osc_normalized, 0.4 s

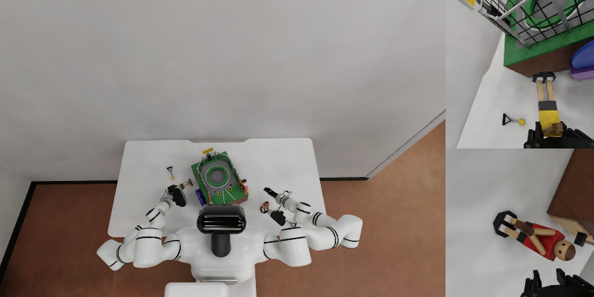R 339 -246 80, 55 30 -78, 42 70 57, 31. L 352 262 90, 65 -7 -76, -73 -33 -59, 31. Camera -129 -25 1441, 48 2 -88, -1 -100 -2

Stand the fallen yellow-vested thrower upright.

[-0.277, -0.180, -0.059, -0.180, -0.186, 0.345, -0.09, 0.010, -0.003, 0.064, 0.312, -0.145, -0.280, 0.36]
